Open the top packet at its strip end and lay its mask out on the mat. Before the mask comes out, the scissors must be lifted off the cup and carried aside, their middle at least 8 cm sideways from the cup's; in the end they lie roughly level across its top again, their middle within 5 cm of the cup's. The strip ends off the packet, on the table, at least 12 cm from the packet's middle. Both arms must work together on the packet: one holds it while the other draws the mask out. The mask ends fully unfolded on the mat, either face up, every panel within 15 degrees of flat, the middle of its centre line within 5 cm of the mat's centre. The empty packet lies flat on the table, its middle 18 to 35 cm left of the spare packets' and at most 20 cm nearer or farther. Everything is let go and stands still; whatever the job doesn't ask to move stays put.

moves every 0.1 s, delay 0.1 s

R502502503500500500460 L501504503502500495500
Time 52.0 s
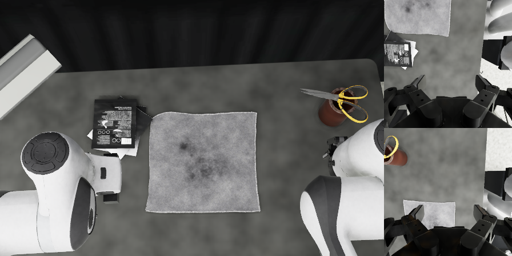C572 R579736298501600504502504400085e582655177 L451739290500600499505499400085e456655172

R504504506500501500460 L502508505504500491500
R509508515500502500463 L504519511507499480500
R512511521499502500472 L507526515510499473500
R514513525499502500481 L506531519513499467500
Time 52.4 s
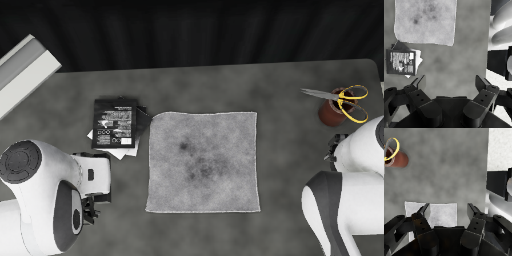C572 R582738303500600504500504400055e582653182 L453745294525596509508507401085e451654174

R514513525499502500490 L506531519513499467500
R515512524 L508529521513498466500
R514513524500502500500 L508529522512498467500
R514513524500503500500 L503528526506494473500
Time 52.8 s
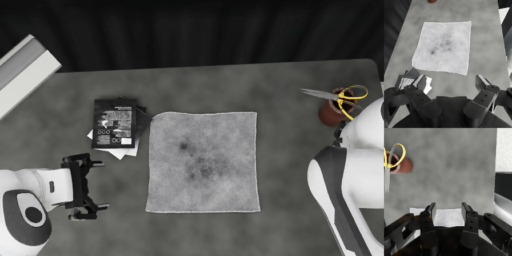C572 R588744312500600504497504400045e582649195 L456757301566570526517519403085e440652186

R514514524 L499525529499490479500
R515513525499502500500 L495518534487484488500
R515513525499503500500 L492518534479479493500
R515513525 L490516534474478496500
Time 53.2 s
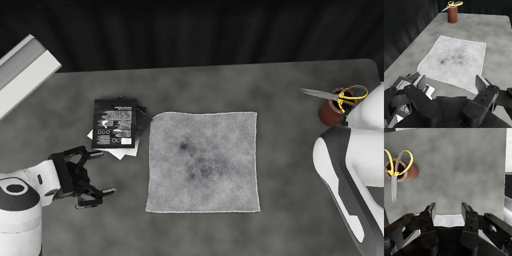C572 R594750322500600502493503400045e582647207 L454767313573561532543497410085e440649211

R513513524500502500500 L490516534474478496500
R514513524500503500500 L489517535473479496500
R514513525499503500500 L490516535473479497500
R514513525499502500500 L490516534473478497500
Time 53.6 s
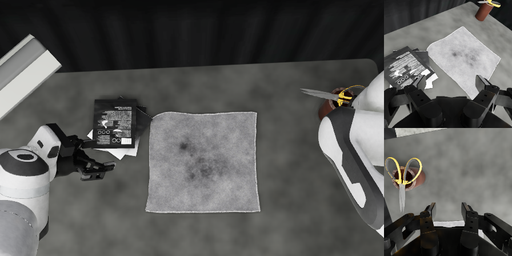C572 R599755331501600502489502401045e583647220 L449774326566569529568462437085e451651231

R513513525499502501500 L490516534473478497500
R514513524500503501500 L490517533473478496500
R514513525 L489517534473478496500
R513513525500502500500 L490515533475479496500
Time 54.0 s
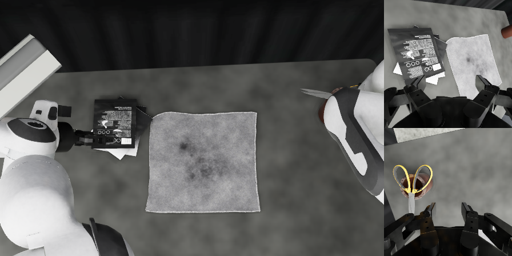C572 R605760341500600502486502401045e585649233 L445781340561577521579442483085e460658249

R513514525499502500500 L491514531476481496500
R515514525499503500500 L493510522482487497500
R514513525 L495507515488492498500
R514513524500503501500 L498502506495496499500
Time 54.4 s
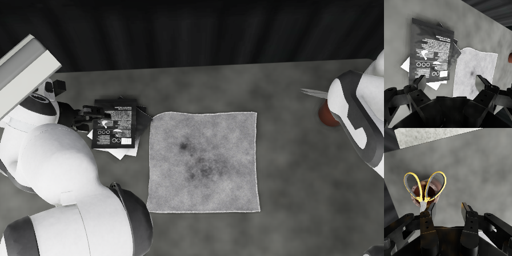C572 R611766351501600500483501402045e586653244 L442786349560579513577438516085e464667261

R513513524
R514513524499502500500
R513513523499502500500
R509509516
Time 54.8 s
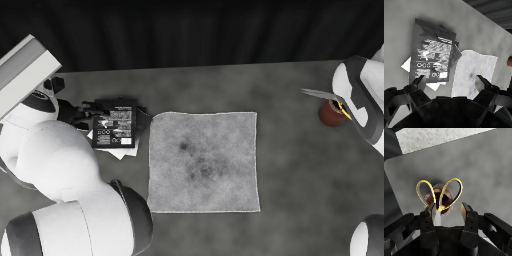C572 R616771360501600500480500402045e588658254 L442786350560579513577438517085e464668262

R506505510
R502501504
R500501502
hold
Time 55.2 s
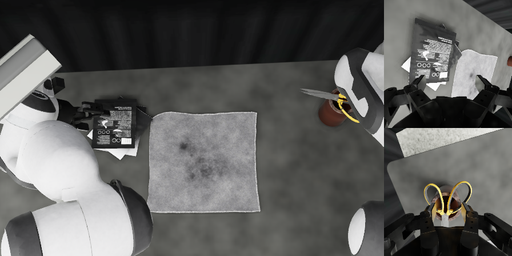C572 R617772362500600500479500402045e589660258 L442786350560579513577438517085e463669263

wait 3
R501504501500502500500 L497503505500502497500
R502507502 L494506509501504493500
R503512504500503500500 L486514521502508484500
R503516504500504500500 L481519529502511478500
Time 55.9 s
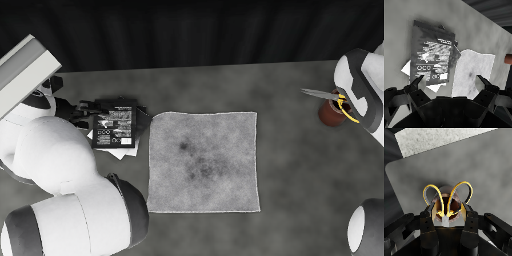C572 R618776363500600499476499403045e589662259 L439790354572569509568427510085e454681272

R503515503500504500500 L480523532502512476500
R502512502 L482523531502511478500
R501508502 L493518522501507485500
R501508501 L498518513500504490500
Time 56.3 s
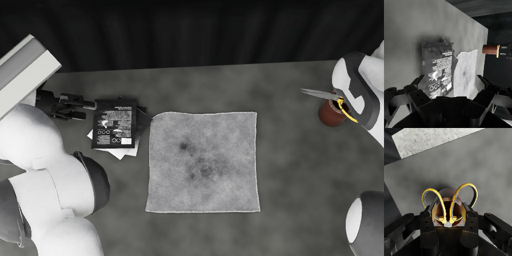C572 R618780363500600499473499404045e589663262 L433799363588547500547412501085e439701282

R501508501 L502513505500502495500
R500508501 L503508503
R500505501 L501504502
R500504500 L502501501
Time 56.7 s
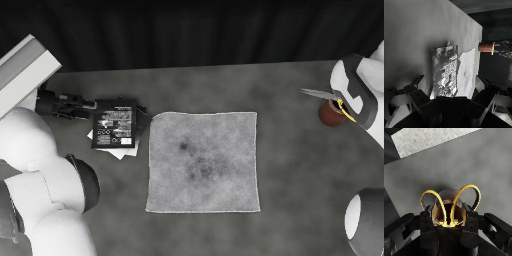C572 R619783364500600499473499404045e589664263 L433803364590543499543410500085e434711284

hold
hold
hold
hold
R500500500500500500460 L502499501
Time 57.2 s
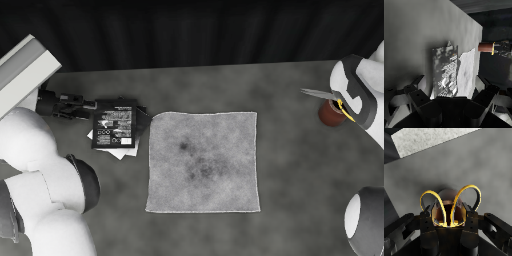C572 R619784364500600499473499404045e589665263 L434804364590543499543410500085e434711284

R500500500500500500460 L504499501
R500500500500500500460 L507500500
R500500500500500500467 L510500499
R499496500500500500476 L512500499
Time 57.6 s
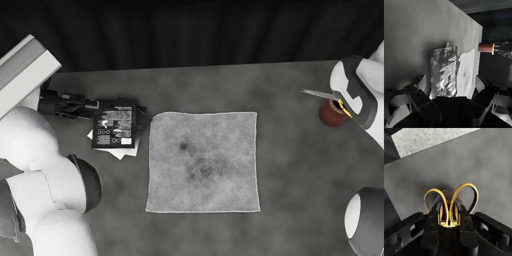C572 R619784364500600499473499404015e589664263 L436804364590543499543410500085e435710284

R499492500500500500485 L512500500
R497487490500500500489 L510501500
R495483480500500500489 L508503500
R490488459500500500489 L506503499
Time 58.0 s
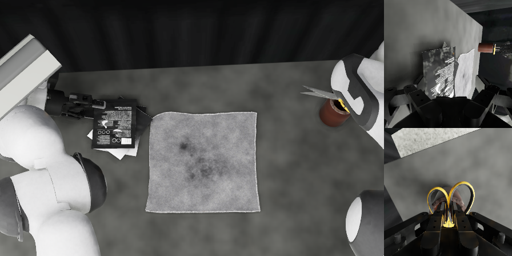C572 R617780360499600500473500404004e589661258 L440804364590543499544410500085e437708285

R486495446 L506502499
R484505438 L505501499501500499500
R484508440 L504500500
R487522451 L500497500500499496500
